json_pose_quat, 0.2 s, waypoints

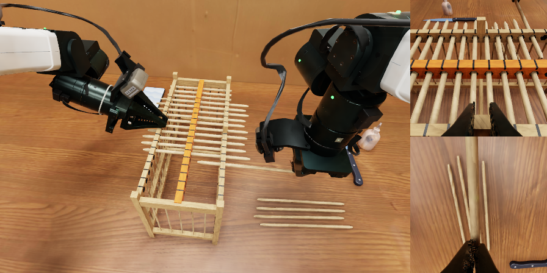R 262 -193 174, 7 -1 -100, 100 -4 7, 5. L 351 80 187, -4 -91 -42, -100 4 0, 12. Camera 23 -31 523, 66 3 -75, 7 -100 2
{"right": {"position": [0.262, -0.193, 0.174], "rotation": [0.027, 0.720, 0.693, 0.024], "gripper": 0.005}, "left": {"position": [0.351, 0.080, 0.187], "rotation": [0.390, 0.583, -0.606, 0.374], "gripper": 0.012}}

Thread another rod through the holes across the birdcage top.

{"right": {"position": [0.265, -0.175, 0.174], "rotation": [0.021, 0.712, 0.701, 0.018], "gripper": 0.000}, "left": {"position": [0.353, 0.080, 0.181], "rotation": [0.394, 0.585, -0.605, 0.368], "gripper": 0.000}}
